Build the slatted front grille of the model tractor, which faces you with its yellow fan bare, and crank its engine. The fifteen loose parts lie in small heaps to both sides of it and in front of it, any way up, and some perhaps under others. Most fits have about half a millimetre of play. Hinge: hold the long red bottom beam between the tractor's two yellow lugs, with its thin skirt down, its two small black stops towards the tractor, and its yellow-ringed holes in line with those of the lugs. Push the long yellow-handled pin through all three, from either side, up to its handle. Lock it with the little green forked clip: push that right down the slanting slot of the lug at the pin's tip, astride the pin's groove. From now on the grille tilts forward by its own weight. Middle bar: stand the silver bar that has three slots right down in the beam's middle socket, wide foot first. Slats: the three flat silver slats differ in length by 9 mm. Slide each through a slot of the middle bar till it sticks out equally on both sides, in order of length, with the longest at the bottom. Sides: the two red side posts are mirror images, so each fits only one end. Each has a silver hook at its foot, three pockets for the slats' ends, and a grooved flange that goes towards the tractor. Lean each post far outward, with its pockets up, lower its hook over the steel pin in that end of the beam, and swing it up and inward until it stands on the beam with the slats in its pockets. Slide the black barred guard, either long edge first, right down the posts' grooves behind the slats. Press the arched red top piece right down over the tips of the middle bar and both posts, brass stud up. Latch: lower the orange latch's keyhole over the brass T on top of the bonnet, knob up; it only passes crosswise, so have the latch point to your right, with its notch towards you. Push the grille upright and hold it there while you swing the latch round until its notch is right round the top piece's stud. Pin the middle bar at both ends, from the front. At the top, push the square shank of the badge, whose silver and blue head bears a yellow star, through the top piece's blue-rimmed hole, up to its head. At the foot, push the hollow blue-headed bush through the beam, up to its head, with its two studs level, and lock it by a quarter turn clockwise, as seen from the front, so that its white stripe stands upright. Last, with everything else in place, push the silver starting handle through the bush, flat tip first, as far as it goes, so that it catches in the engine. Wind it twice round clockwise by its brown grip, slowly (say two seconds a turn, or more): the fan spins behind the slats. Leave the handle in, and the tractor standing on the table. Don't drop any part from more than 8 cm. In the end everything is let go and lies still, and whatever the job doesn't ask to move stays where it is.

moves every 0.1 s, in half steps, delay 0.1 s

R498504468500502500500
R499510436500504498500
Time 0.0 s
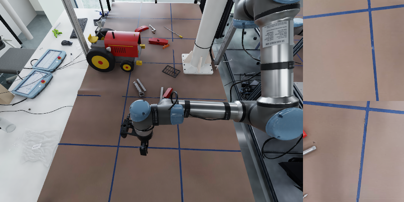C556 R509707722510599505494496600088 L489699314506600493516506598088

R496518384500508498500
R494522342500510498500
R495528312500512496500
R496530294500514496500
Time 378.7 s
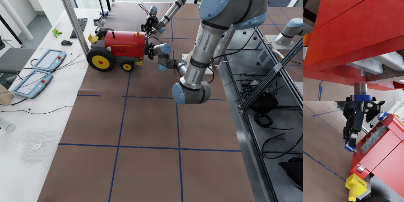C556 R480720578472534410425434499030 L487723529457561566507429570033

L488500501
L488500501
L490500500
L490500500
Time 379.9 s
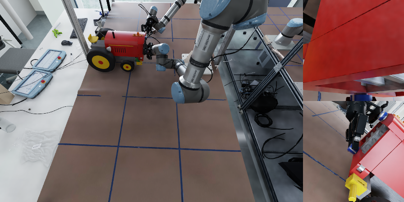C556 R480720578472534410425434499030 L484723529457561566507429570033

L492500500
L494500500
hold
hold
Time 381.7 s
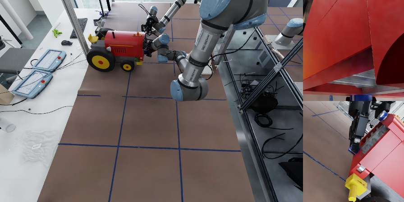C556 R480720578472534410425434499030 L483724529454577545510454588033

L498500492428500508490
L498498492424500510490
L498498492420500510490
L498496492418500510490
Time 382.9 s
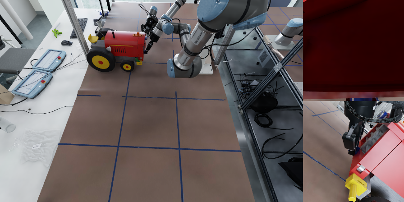C556 R480720578472534410425434499030 L483724528446578467510545589033

L498494496448500505490
L498494498452500504490
L498494498458500504490
L498496498460500504490
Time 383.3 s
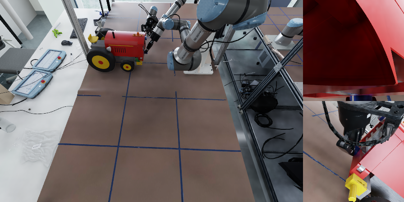C556 R480720578472534410425434499030 L483724527445568451509563577033

L498496498472500503490
L498496500480500501490
L498496500490500500490
hold
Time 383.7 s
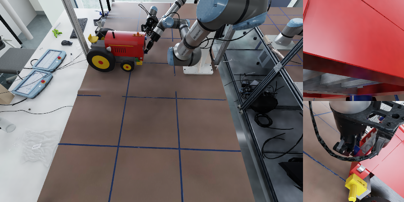C556 R480720578472534410425434499030 L483724527445562444508571570033

hold
hold
hold
L498498500498500500514
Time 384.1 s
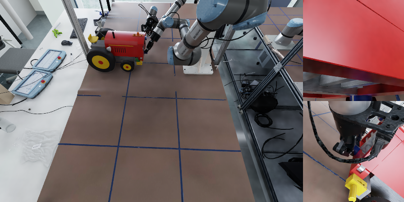C556 R480720578472534410425434499030 L483724527445561444508571570033

L498498500498500500510
L498498500498500500510
L498498500500500502510
L498498500500500502510
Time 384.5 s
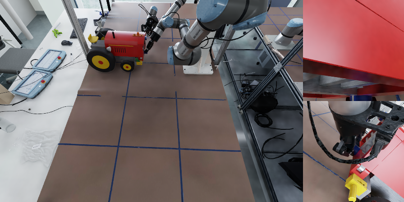C556 R480720578472534410425434499030 L483724527445561443508572569045

L500498502
hold
hold
hold
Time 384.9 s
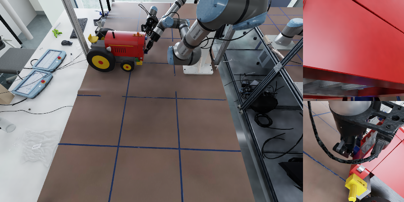C556 R480720578472534410425434499030 L482723527444561443507572569043

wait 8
R505502512503510486500 L513486511
R509506524505520472500 L525472525
R516512543507536448500 L546450544500500498500
R523518557508548427500 L563430561
R529522567508560416500 L570418539509502482500
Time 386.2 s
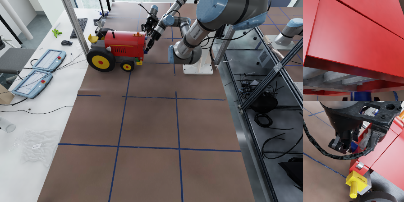C556 R480721581468540414417445505030 L486720531445561443508572569043

R532524575508568410500 L573414512518504465500
R534524578507574408500 L569416471528510453500
R534524580507578408500 L563422437535514444500
R536524582508582412500 L555428405541520446500
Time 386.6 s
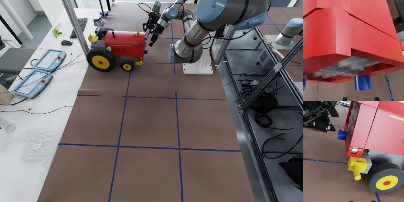C556 R484723590464556425407479529030 L495710532453573450519564574043

R536526582508586414500 L551430387548526450500
R536526584508590418500 L546434376552532461500
R538526584508594420500 L544436370555538473500
R538524584508598426500 L539438364557542485500
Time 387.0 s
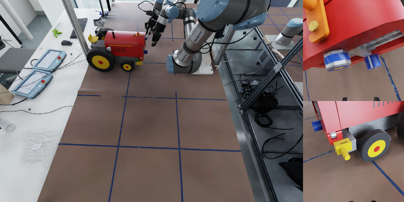C556 R488726600463572441421509561030 L501702519465589470539542582043

R538524584511600429500 L539438362558546495500
R538524584511602433500 L535440366556548503500
R538524584511604437500 L534442370555548511500
R538524586513608443500 L532444382551546516500
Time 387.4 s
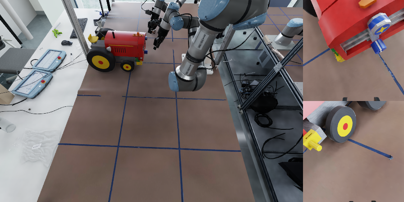C556 R492729610465585460458525587030 L505696503464593499555522580043

R538524586513610447500 L531448392547544518500
R538524586516612453500 L529450402543540518500
R538522586518614457500 L528454411541538518500
R538522586520616463500 L528456419539534518500
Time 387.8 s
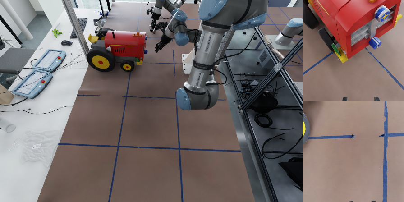C556 R496732620471593480507523597030 L509691490460588524568511572043

R540522588522616467500 L528456423537532516500
R540522588525618473500 L530456426537530516500
R540522588527618479500 L531456428535528516500
R538530586527616483500 L535456430535528514500
